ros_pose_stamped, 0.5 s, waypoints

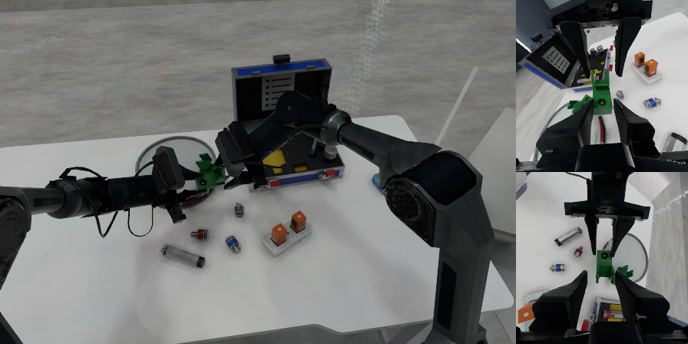R 376 21 160, 9 61 -79, 89 31 34, 44. L 372 81 134, 44 -77 -46, -89 -29 -36, 32. Camera -107 13 723, 65 -8 -76, -10 -99 2
right_pose: {position: {x: 0.3763, y: 0.0213, z: 0.1602}, orientation: {x: -0.508, y: -0.798, z: -0.297, w: 0.133}}
right_gripper: {position: 0.0443}
left_pose: {position: {x: 0.3719, y: 0.0811, z: 0.1345}, orientation: {x: 0.634, y: -0.572, z: 0.494, w: 0.162}}
left_gripper: {position: 0.0317}

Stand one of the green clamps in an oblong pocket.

right_pose: {position: {x: 0.3793, y: 0.0310, z: 0.1542}, orientation: {x: -0.508, y: -0.795, z: -0.305, w: 0.130}}
left_pose: {position: {x: 0.3713, y: 0.0809, z: 0.1344}, orientation: {x: 0.634, y: -0.573, z: 0.495, w: 0.160}}
left_gripper: {position: 0.0000}
